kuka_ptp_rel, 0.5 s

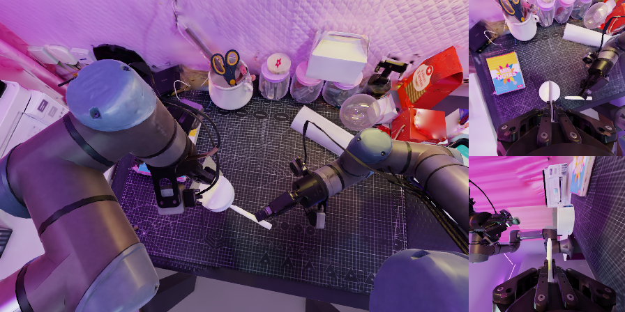R joints 88 -58 105 -39 -38 89, 330 -17 175, -59 81 8, -11 2 -99, 10. L joints 45 -100 105 -98 -94 -207, 384 127 297, -3 -7 -100, -30 -95 8, 5. Camera 271 -21 809, 31 14 -94, 15 -98 -9

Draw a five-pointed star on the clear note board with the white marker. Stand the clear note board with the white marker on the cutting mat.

R: PTP_REL {A1 0.00, A2 0.02, A3 -0.01, A4 -0.07, A5 -0.14, A6 0.25}
R: GRIP(0.4)
L: PTP_REL {A1 0.03, A2 -0.01, A3 0.06, A4 -0.12, A5 0.06, A6 0.25}
L: GRIP(0.2)
